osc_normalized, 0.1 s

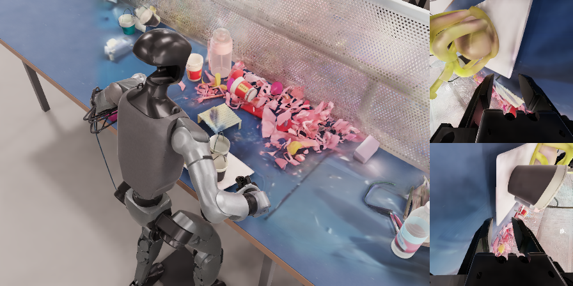R 143 -196 50, 42 74 -53, 11 54 84, 31. L 157 96 63, 23 -62 -75, 15 78 -60, 42. Camera -462 -707 1116, 46 48 -74, 72 -69 0

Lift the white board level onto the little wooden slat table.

[0.022, 0.033, -0.034, 0.007, 0.010, -0.001, 0.26, 0.009, -0.014, -0.034, -0.031, 0.026, -0.013, -0.05]
